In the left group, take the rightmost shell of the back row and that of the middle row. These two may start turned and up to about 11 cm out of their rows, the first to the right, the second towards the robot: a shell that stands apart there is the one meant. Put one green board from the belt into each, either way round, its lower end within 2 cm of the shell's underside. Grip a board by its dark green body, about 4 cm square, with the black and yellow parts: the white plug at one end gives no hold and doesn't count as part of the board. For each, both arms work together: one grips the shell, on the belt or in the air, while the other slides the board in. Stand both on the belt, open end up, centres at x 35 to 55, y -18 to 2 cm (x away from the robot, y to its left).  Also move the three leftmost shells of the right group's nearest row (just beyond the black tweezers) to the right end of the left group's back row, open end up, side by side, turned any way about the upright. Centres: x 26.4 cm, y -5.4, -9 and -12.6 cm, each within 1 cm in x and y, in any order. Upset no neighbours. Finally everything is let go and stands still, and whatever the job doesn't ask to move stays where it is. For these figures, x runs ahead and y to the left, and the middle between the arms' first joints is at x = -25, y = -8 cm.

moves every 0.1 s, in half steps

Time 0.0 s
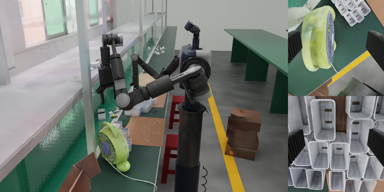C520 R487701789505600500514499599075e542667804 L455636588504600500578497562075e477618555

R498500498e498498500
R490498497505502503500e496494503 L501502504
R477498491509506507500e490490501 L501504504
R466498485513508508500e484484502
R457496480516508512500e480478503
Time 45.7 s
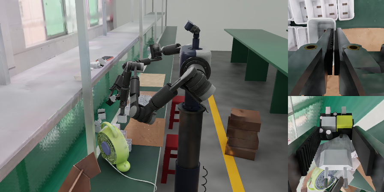C520 R441679714461564434574565520041e532622827 L465684658484599503523501597002e491652596

R498500502460566431490
R500502502460568429490
R500500500460568431490
R500500500479536463490
R500500500497506494490 Le493494495
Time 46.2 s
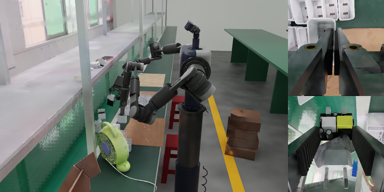C520 R441679714461564434591517463041e532619828 L465685658485599503523501597002e491652595

Le493494495
hold
hold
hold
L493502509500502500498e499498504
L473508534504508501498e500494514
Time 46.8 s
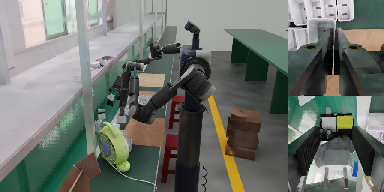C520 R440679714461564434591517463041e532619828 L463685660484599504524500597002e490651595

L448514564507514503498e499488524
L431520581507518505498e501482536
L417524585505522509498e502480542
L413526581504524512498e504478542
L419524568502522512498e504480540
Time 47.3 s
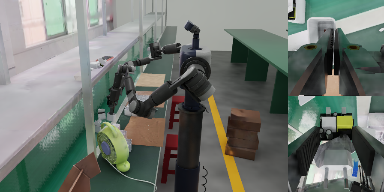C520 R440679714461564434591517463041e532619828 L443691680478597513544498590002e490647603

L436520549500518512498e505484532
L462512528499510508498e503490520
L487506510e501496508
hold
hold
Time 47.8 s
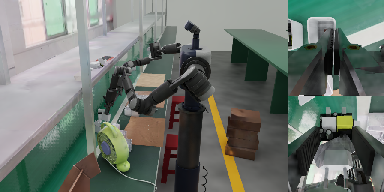C520 R440679714461564434591517463041e531619828 L436693685474596514550501587002e491645607

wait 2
R501504496499502496490e497500496
R503512481495508491490e493502491
R505520467492514485490e488504486
R510524460492516483490e483504482
R512520460490516485490e486504484
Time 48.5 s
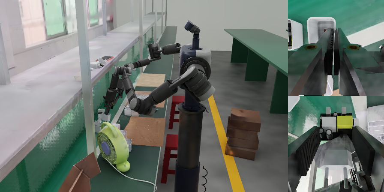C520 R441683708461564434588504452041e529620825 L436693685474596514550501587002e491645607

R510516472493510491490e490502489
R506508487e495502495
hold
hold
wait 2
L494508503
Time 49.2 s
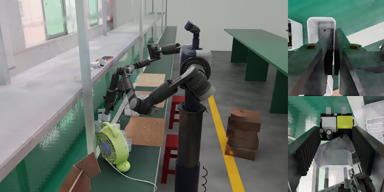C520 R442685706460564434586501449041e528620824 L436694685474596514550501587002e491645607

L491518505
L491522505
L491522505e488486490
L492524503e486486488
L487522496
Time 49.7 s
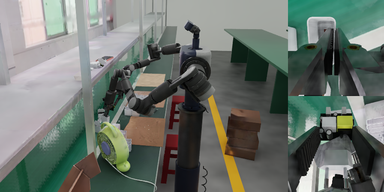C520 R442685706460564434586501449041e528620824 L434699687474596515550500587002e490643606

L492524501
L492524503
Re496488499 L494524501
Re496486499 L496524501
L496526501
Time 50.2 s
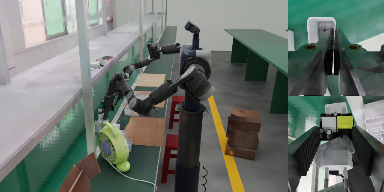C520 R443684705461564434586501450041e528619824 L431705687474596514549500587002e490644606

L496526501
L500516500500500498515
L502504500500500498515
L500490500505500509514
L500482500511500519500
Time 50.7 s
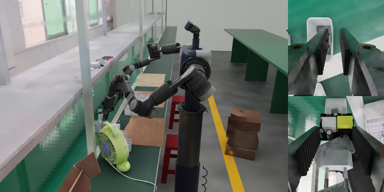C520 R443684705461564434586501450041e528618824 L431706689472595516550500587015e491646605

L505486495511500519500
L505486495511500519500
Re496488499 L503486495511502521500
Re496486499 L505488493511502519500
R493500491 L502496486511500521536e541564464
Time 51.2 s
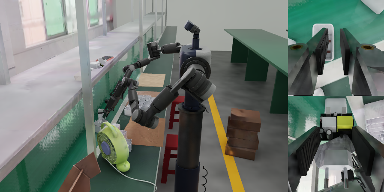C520 R442684705461564434586501450041e527617823 L431700688453584527550501587020e496659593

R487500482 L497502482514500524536e557578460
R486500476 L505512481516500524526
R486500474 L503512475514500524508
R486500474 L505522481506500513500e557556476
R486500474 L508530487e555544504
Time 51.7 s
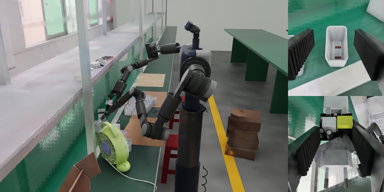C520 R439685699461564434586501450041e523617818 L430702683438570534550502587050e508674584

R486500476 L512530498
R486500474e480490477 L510526499
R486502474e480490475 L505524495
R488502475 L503526495e534522509
R488504475 L503526495e538524513
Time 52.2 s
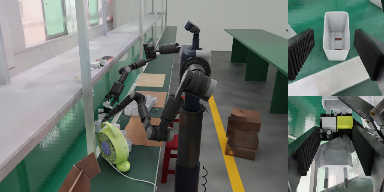C520 R435685693461564434586501450041e519616813 L431708682438570534550502587050e515679585

R486504476 L508526501
R492502483 L504516499
R494502485 L502514498
R492504485 L502516498
R494504483 L502516498e521512507
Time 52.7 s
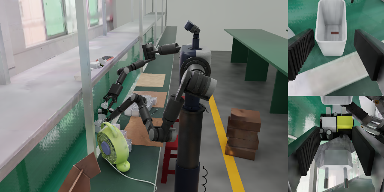C520 R433686689461564434586501450041e516617808 L432712683438570535550501587050e518681585

R494506485 L500508500500500498474e520510509
R494508487e490492483 L502504502502500498474
R494508489e490492485 L500500500502500500482
R495506491
R495506493 L500500500500500500495
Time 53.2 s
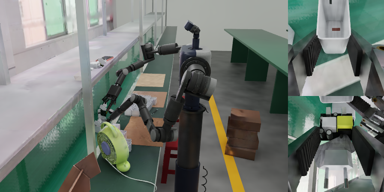C520 R431688686461564434586501450041e515617805 L432713683439571535550500587030e520682586

R497508494 L500500500500500500495
R497508494 L500500500500500500505
R497508494
R499506494
R499506496
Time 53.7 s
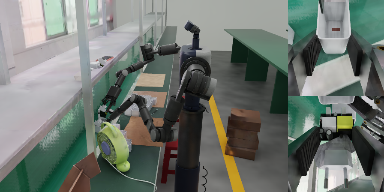C520 R430689685461564434586501450041e514618803 L432713683439571535550500587030e521683586

R500506498
R500506498e495492495 Le507504507
R500504498e495490495 Le509504507
R500504500
R500504500
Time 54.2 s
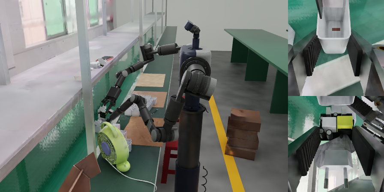C520 R430690685461564434586501450041e514618803 L432713682438571535550501587030e521683587

R500506500
R500506498
R500506498
R500504500
R500504500
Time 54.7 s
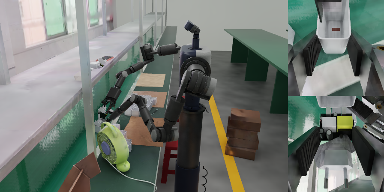C520 R430692685461564434586501450041e514618802 L432713682438571535550501587030e522683587

R500506500
R500506498
R500504498
hold
Re498490498
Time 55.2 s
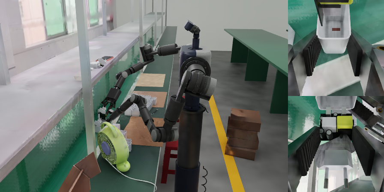C520 R430693684461564434586501450041e514619802 L432713682438571535550501587030e522683587

Re498490498
hold
hold
hold
R500504498503498504490
R499508496505496507490
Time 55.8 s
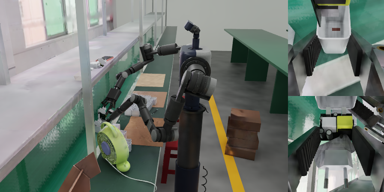C520 R430693684460564434587503450041e513618802 L432713682438571535550501587030e522683587

R501514496503498506490
R500516498
R502514500
R502512500
R500514500
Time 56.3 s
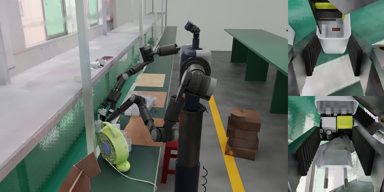C520 R430696684459564435587505451041e513619801 L432713682438571535550501587030e522683587

R500514500
R500512500
R500510500
R500510500
R500510500
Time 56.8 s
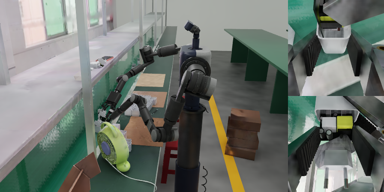C520 R430699684459564435587506451041e513622801 L432713682438571535550501587030e522683587

R500508500
R500508500
R500508500
R502506498
R502506500
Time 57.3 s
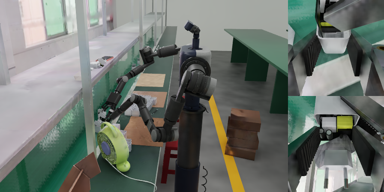C520 R430701684459564435587506451041e514623800 L432713682438571535550501587030e522683587

R500506500
R500504500
R500504500
R500504500
R500506500
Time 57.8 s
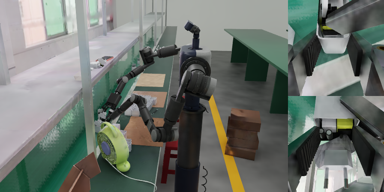C520 R430702684459564435587506451041e514624800 L432713682438571535550501587030e522683587

R500506500
R500506500
R500504500
R500504500
R500506500
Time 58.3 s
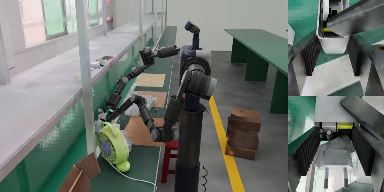C520 R429703684459564435587506451041e514625800 L432713682438571535550501587030e522683587

hold
hold
hold
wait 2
R500500500500500500520
R500500500500500500520
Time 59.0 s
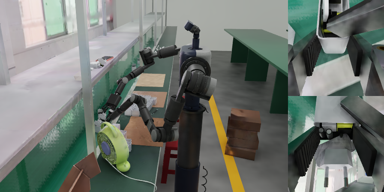C520 R429704684459564435587506451049e514625800 L432713682439571535550501587030e522683587

R502500500500500498518 L500500500500500500524
R502500500500500498506 L500500500500500500524
R500498498 L500500498500500500519
L500500500500500500505
R513474520 L521470489495500491500
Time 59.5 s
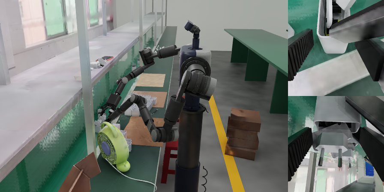C520 R430703684460564434587504451059e514624801 L434713681440573534550501587052e521682588

R526448541 L539438478490500483500
R526436553 L538412482492500483500
R528436553 L534412481491500481500
R530436552 L527408478491500481500e434442534
R530436552 L521408475492500483500e427432525
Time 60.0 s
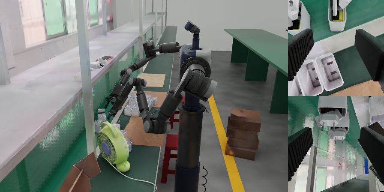C520 R439688695460564434587504451059e519611814 L444694674455586525550501587052e509672596

R530436552 L511408464490502485500
R532436552e533434550 L508410458490502483500
R532436552e537434547 L504414455489500481500e430418508
R532438552 L499416454489500481500e426412494
R532438554 L489420439488500486500
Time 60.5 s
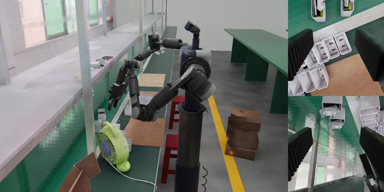C520 R448672707460564434587504451059e528598826 L447673662472595516551500586052e494653599

R534440554 L489424437490498483500
R517464534 L493456465495498491500e466450489
R500486514 L495482495e482478484
Re500490498 L497498494
Re500490498
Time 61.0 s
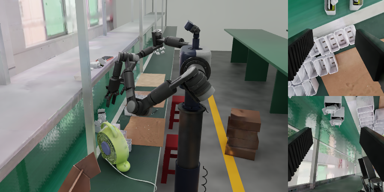C520 R451666713460564434587504451059e534593832 L446666656477597512550501587052e488645598

hold
hold
hold
R502502500502498502500e500496498
R508510503507494503500e498498498
R517518506511488505500e498500498
